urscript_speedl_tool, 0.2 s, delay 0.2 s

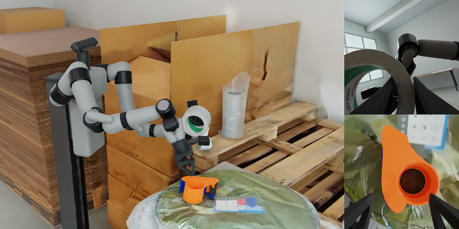R 71 721 1375, 39 92 5, 4 3 -100, 68. L 61 590 1578, -35 -59 -73, -93 25 26, 25. Camera 874, 0 34 94, 100 0 0

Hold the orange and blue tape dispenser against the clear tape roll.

speedl(in_tool([0.002, 0.001, 0.001, 0.00, 0.00, 0.00]), a=5) # right
rq_move(63) # right
speedl(in_tool([-0.013, 0.021, -0.009, -0.02, 0.06, -0.05]), a=5) # left
rq_move(255) # left
